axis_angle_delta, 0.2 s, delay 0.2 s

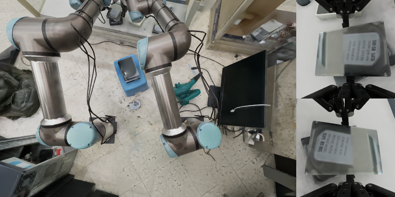R 872 174 53, 35 30 -89, 91 -32 25, 0. L 906 299 59, 24 -33 -91, -89 30 -34, 1. Camera 78 -10 838, 16 0 -99, 0 -100 0

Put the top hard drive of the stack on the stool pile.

right position: -3.5 -0.3 3.1; rotation: 0.18 -0.17 0.97 2.5; gripper: 0.0
left position: -3.8 -1.5 2.4; rotation: -0.36 0.00 0.93 1.5; gripper: 0.0
